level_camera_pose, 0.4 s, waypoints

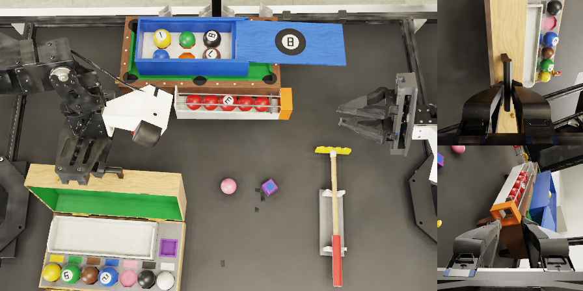R 207 622 265, -96 27 9, -21 -89 40, 25. L -186 596 167, -2 94 -34, -7 -34 -94, 7. Camera 782, -1 95 33, 100 1 0
R552655316404527509479411540025 L453649292498594466493466406007

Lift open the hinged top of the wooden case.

R536659289413548491462444574026 L454650294498593463493463407000
